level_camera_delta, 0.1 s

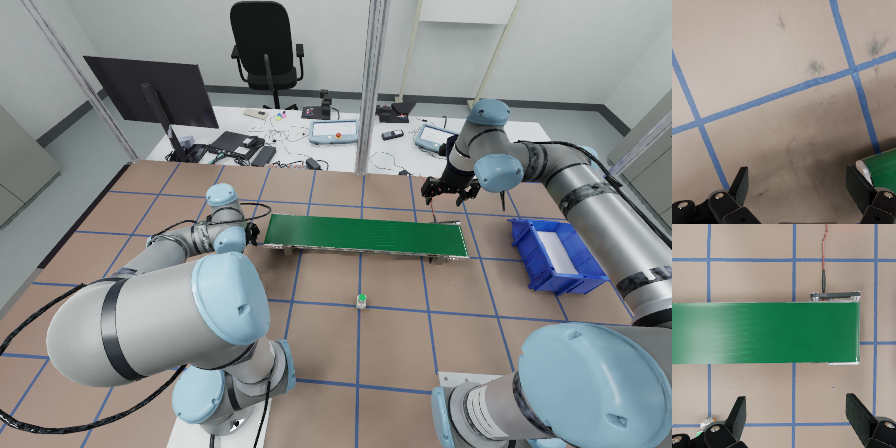R 333 605 566, 1 100 10, 100 -1 -6, 88. L -299 833 521, 0 100 0, 38 0 92, 89. Camera 933, 1 78 62, 100 -2 0

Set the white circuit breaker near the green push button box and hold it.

R500500500500500500499 L396501468500461500499
